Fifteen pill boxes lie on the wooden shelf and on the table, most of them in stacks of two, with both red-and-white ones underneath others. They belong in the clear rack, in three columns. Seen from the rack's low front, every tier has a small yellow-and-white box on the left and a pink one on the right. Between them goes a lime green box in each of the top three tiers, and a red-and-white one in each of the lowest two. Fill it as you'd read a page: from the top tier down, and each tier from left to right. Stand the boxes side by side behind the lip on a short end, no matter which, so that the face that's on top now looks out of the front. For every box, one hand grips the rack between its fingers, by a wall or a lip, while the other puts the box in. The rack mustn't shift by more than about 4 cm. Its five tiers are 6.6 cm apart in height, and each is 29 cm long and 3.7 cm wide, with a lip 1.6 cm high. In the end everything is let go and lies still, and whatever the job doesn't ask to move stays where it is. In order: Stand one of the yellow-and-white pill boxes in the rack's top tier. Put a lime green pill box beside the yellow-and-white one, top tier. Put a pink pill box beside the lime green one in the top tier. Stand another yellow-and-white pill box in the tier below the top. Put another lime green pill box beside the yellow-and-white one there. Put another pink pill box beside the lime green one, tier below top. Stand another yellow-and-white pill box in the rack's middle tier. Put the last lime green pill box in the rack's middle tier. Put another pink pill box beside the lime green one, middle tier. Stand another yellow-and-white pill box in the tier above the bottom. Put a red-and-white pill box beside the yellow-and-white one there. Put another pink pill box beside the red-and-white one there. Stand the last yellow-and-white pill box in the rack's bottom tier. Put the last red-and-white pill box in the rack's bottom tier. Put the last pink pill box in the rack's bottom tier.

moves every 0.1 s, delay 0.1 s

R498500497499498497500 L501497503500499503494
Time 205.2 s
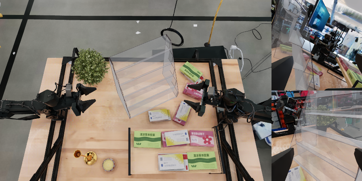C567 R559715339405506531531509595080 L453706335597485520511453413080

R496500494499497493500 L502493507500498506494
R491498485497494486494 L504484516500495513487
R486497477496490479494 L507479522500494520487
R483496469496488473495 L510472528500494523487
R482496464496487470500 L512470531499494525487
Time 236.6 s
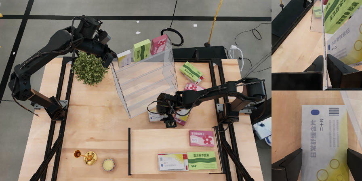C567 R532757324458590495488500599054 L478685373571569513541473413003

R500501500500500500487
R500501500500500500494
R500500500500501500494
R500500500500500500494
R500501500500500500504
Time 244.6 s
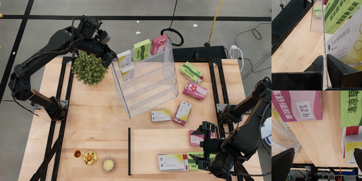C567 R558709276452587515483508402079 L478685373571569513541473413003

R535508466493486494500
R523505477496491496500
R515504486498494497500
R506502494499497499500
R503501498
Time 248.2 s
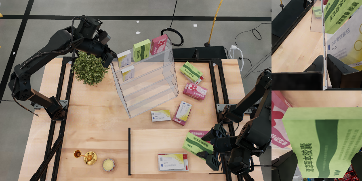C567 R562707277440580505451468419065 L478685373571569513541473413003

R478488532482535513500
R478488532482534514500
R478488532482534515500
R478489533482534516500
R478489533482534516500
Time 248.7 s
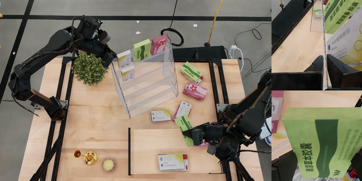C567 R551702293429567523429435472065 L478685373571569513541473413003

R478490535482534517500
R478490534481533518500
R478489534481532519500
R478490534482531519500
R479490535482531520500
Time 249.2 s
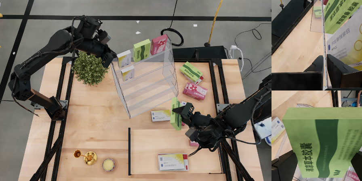C567 R540697310430555545455416532065 L478685373571569513541473413003

R479490535482530522500
R479490536481530523500
R479491536482529524500
R480491536482528525500
R480491536482528526500
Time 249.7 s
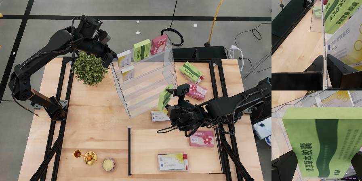C567 R530693328440546565514426565065 L478685373571569513541473413003

R480491537482527527500
R480491537483527527500
R480492537484525528500
R480492537484524530500
R483493533487521527500
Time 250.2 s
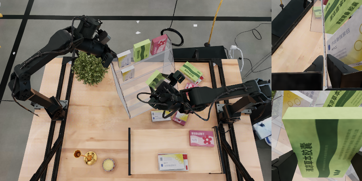C567 R520689347453541578572466561065 L478685373571569513541473413003

R485494529488519524500
R489496519492512517500
R493497513495508512500
R497499505498503505500
R499499502
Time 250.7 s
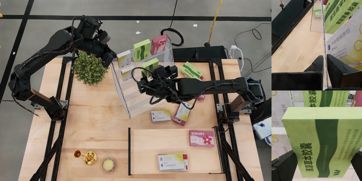C567 R514688358460539583590500543065 L478685373571569513541473413003

hold
hold
hold
R497499505
R494501511
R492502518501500499500
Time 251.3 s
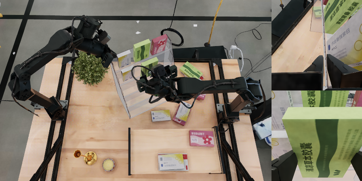C567 R513687359460538583590501543065 L478685373571569513541473413003

R490502519
R490508517
R492514515
R495518508
R498520504
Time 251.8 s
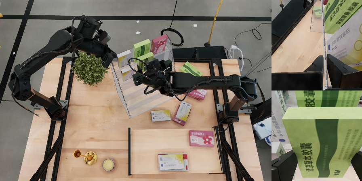C567 R509691368461538584591500543065 L478685373571569513541473413003

R499516500
R500513500
R500507500500500500515
R501503500500500500515
R501501501500500500510
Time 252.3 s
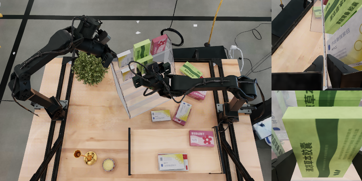C567 R509697368460538584590500543073 L478685373571569513541473413003

hold
hold
hold
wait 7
R502498495
R505495489
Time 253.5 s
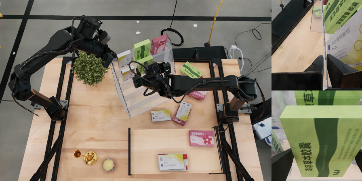C567 R509698368460538583590500543078 L478685373571569513541473413003

R510493484499500499500
R513492481
R521503487495496494500
R528513494491492490500
R542526500486489484500
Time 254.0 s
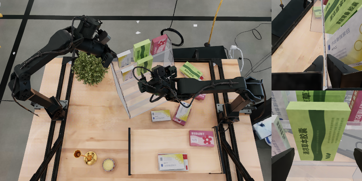C567 R517696361460544580589498546078 L478685373571569513541473413003

R550532498483487481500
R556537499481486479500
R558539499480486479500
R559539500480487480500
R559539499481488481500
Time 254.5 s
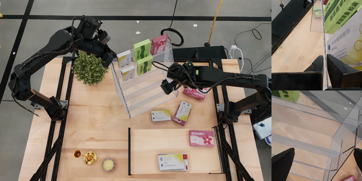C567 R543712361466579552575489566078 L478685373571569513541473413003

R557541500481488481500
R557542500480488481500
R554544500479488479500
R551545501480488478500
R538541501482488478500
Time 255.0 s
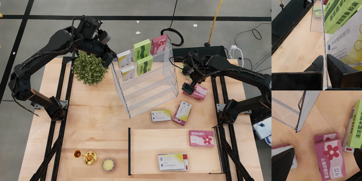C567 R572732360489598514557494582078 L478685373571569513541473413003

R527536501484488479500
R515524501489491486500
R510515501494495491500
R504507501498498496500
R501502500
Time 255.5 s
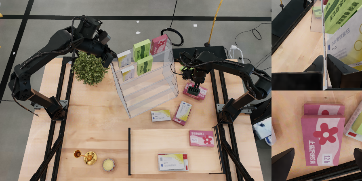C567 R583745360514599493543500590078 L478685373571569513541473413003

hold
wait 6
R500506500
R500511500499499500500
R501516500
R500519499
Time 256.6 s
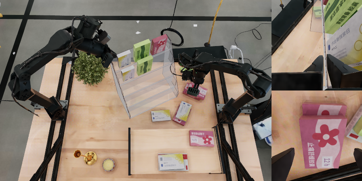C567 R583748360515599493543500590078 L478685373571569513541473413003

R500520499
R500519499
R501514500
R500511500
R500506500500500500494
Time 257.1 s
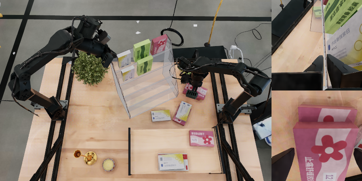C567 R584756360515599493542500591078 L478685373571569513541473413003

R500503499500500500494
R500501500500500500487
R500500500500500500487
R500500500500500500487
R500500500500500500487
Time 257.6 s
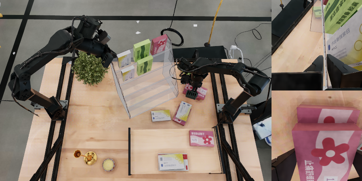C567 R584757360515599493542500591068 L478685373571569513541473413003

R500500500500500500494
R500500500500500500494
R500500500500500500494
R500500500500500500504
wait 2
R500493499
R501486500
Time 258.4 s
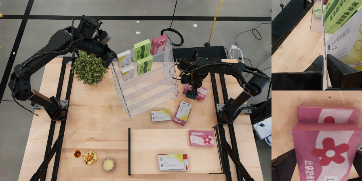C567 R584757360515599493542500591068 L478685373571569513541473413003

R499475501502501502500
R498469500504502504500
R490462501512506513500
R483458501518509520500
R470451502525510526500
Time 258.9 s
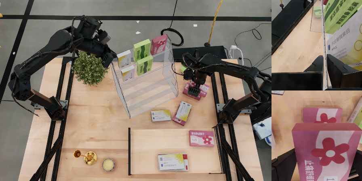C567 R581743361504600503547495588068 L478685373571569513541473413003

R462446502529510528500
R456444503530510529500
R455444503529510529500
R455443503528511530500
R455443502527511531500
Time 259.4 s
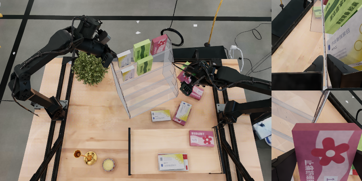C567 R560717363464577553567481572068 L478685373571569513541473413003

R457444504526513530500
R458445504525514530500
R464455507519514526500
R469465509514512522504
R479478508509508515500
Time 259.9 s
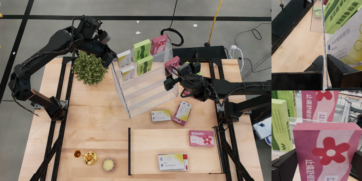C567 R539692366454526585587493549064 L478685373571569513541473413003

R486485506506505510504
R494493503503503505500
R498498501
R500500499500500500504
hold
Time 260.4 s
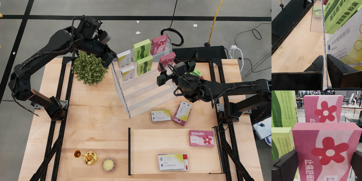C567 R534687368458513590590500543063 L478685373571569513541473413003

hold
hold
hold
R497500506
R494501511
R491502517
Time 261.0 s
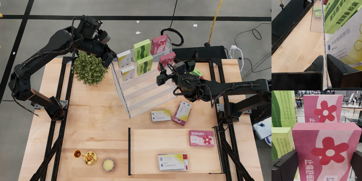C567 R533687369458513590591500542062 L478685373571569513541473413003

R490504519
R491508518
R491512516
R495518509
R498520503
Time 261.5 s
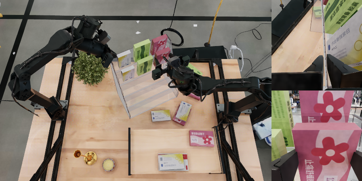C567 R529691378458514590591501543062 L478685373571569513541473413003

R499517499
R500513500
R500506500500500499515
R501503501500500499515
R500502501500500499511
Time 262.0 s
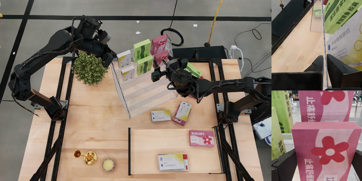C567 R529697378458514590590500543070 L478685373571569513541473413003

hold
hold
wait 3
R503499494
R506498488
R510501481498499500500
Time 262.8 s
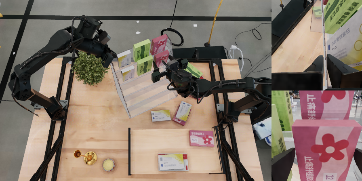C567 R530697377458514589590500543076 L478685373571569513541473413003

R511503478495499501500
R514516478485498502500
R516527479477497503500
R520538477466498503500
R521543474460498502500
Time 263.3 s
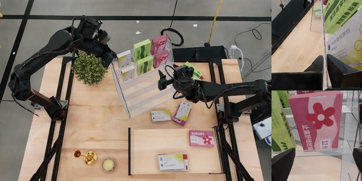C567 R536704366455534583589512543076 L478685373571569513541473413003

R523543471457501500500
R523540471457504499500
R523537470458508497500
R523537469458510495500
R523534469459512493500
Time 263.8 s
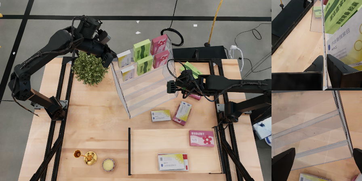C567 R548724351461581543592536516076 L478685373571569513541473413003

R523534468459513492500
R523532468460514491500
R523531468460514490500
R520527470464513490500
R517524474469513491500
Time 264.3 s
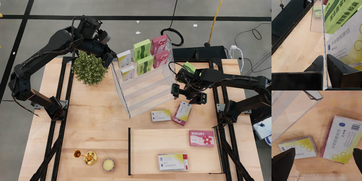C567 R560739335478597486594517472076 L478685373571569513541473413003

R512516481479509493500
R508510488486506495500
R503504495494502498500
R501501499
hold
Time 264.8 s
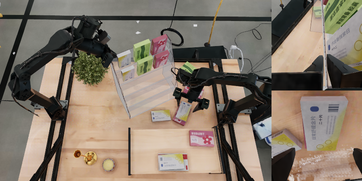C567 R564745328483591462591500458076 L478685373571569513541473413003

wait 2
R500505499
R499509498
R499515498
R498519498
R499520498
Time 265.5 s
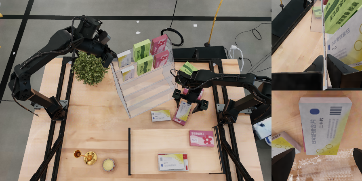C567 R564749328483591462591500458076 L478685373571569513541473413003

R499518498
R500514498
R499511499
R499506500500500500494
R501503500500500500494
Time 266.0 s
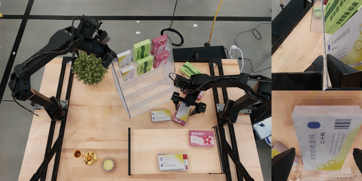C567 R563756327483591463591500458076 L478685373571569513541473413003

R501501499500500500487
R500501500500500500487
R500500500500501500487
R500500500499501500487
R500501500499500500487
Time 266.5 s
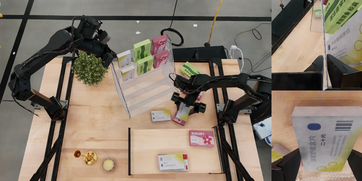C567 R564757327483591463591500458056 L478685373571569513541473413003

R500501500500500500487
R500500500500500500487
R500500500500500500494
R500500500500500500494
R500500500500500500494
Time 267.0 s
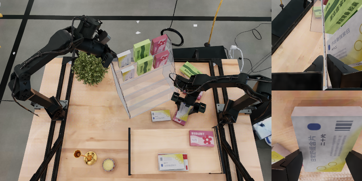C567 R564757327483591462591500458053 L478685373571569513541473413003

R500494500500500500504
R501488500
R499479501501499500500
R498475500502499500500
R487474503510494502500
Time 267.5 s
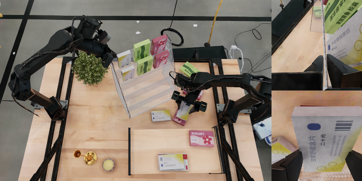C567 R563751327483591463591500459053 L478685373571569513541473413003

R477477506516490503500
R465475510526486504500
R458473510531484505500
R452470511535483506500
R452469512536485506500
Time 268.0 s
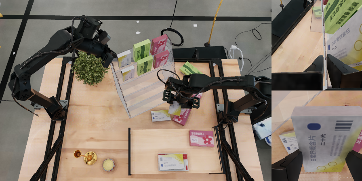C567 R548739331482598496597517484053 L478685373571569513541473413003

R450469511538486505500
R450469510538486505500
R450467510538487504500
R450466510539489504500
R450466507539491503500
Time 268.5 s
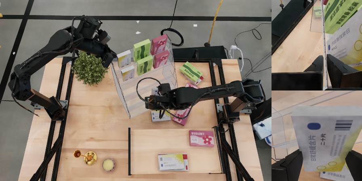C567 R522724336469581550595522524053 L478685373571569513541473413003

R451466506538493502500
R459470505532496501500
R466474505526498500500
R477484502517499500500
R486490501511500499500
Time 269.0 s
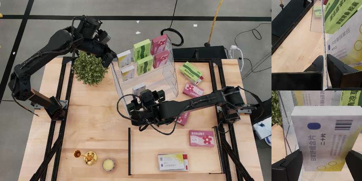C567 R501710339460543581590504543053 L478685373571569513541473413003

R494496501505501500500
R498499500
hold
hold
R496501505
R493502511
